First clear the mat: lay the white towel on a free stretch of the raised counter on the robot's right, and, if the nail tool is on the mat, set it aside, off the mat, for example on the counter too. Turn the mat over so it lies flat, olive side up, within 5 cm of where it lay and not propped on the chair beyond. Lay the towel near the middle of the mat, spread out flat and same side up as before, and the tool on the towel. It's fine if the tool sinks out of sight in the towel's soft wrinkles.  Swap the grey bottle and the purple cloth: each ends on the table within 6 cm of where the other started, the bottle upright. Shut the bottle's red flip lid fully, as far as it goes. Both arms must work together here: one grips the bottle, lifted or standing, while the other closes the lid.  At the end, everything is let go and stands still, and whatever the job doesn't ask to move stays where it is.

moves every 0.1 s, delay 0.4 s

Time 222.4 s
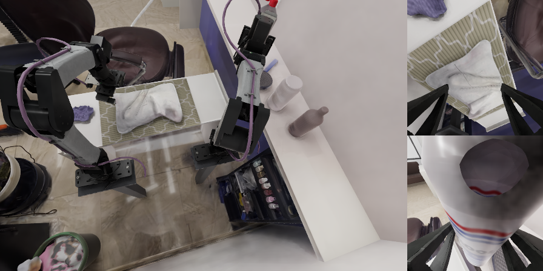C565 R568613412537528588592502460067 L424668369500599510515490598089

L472504484494491498500
L469505485493491498500
L462506485493489499500
L469505487493491499500
L470504489494492499500
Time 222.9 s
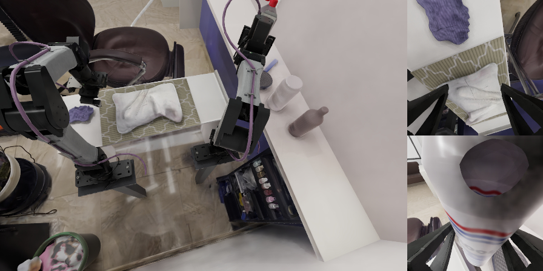C565 R568613412537528588592502460067 L411669365499600507503493600089

L467504489494491499500
L462505488494489499500
L468505488494491499500
L476508489495495499500
L481510491496498499500
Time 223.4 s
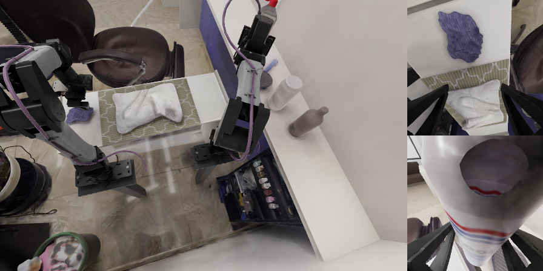C565 R568613412537528588592502460067 L397670361499600502490498599089

L482512492496499499500
L483512494497499499500
L486510496
L488508498
L489506498
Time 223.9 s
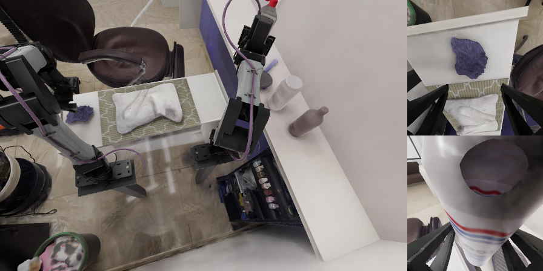C565 R568613412537528588592502460067 L386673358499600498481502598089

L490507497499499499500
L490507497
L490507497
L493506498
L496504499
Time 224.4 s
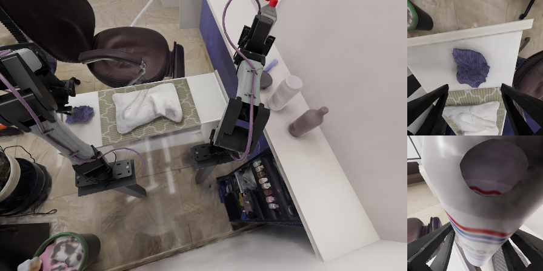C565 R568613412537528588592502460067 L382676357499600497481502598089

L498503499
L498502499
L498502499
L499502499
L499502499
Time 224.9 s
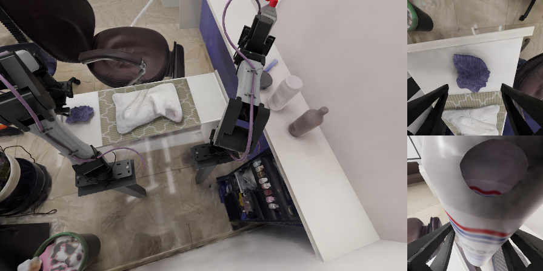C565 R568613412537528588592502460067 L379677356499600497481502598089

hold
hold
L501500498
L501500498
hold
hold
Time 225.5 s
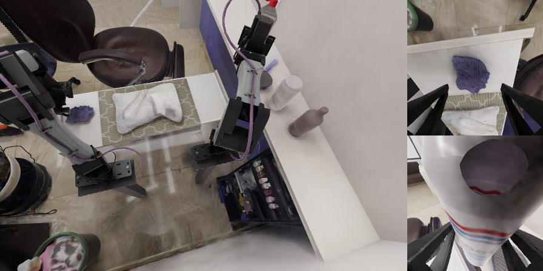C565 R568613412537528588592502461067 L379678356499600497480503598089

hold
hold
hold
L501511498
L500521496
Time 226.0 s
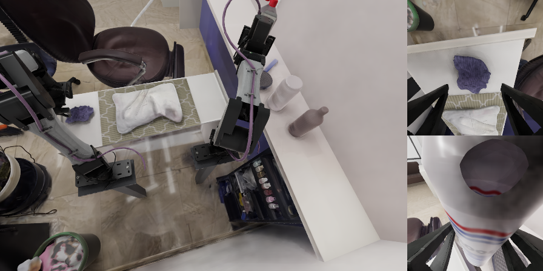C565 R568613412537529588592502461067 L379678356500600496480504598089

L500522495
L501524495
L500521498
L499520499
L499515499
L499513500
L500512500
L501513499
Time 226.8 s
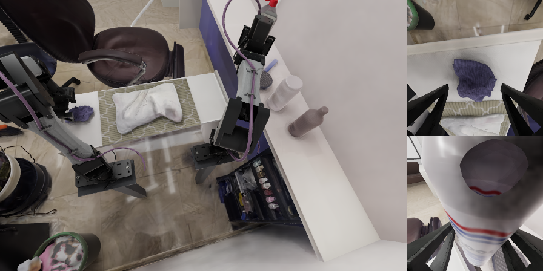C565 R568613412537529588592502461067 L379686354501600495479505598089

L502514498
L501513499
L501513499
L501511499
L502508498
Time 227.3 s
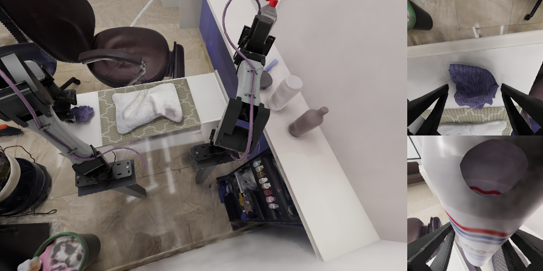C565 R568613412537529588592502461067 L378689354500600496479504598089

L502506498
L502505498
L502504497
L503504497
L502503497
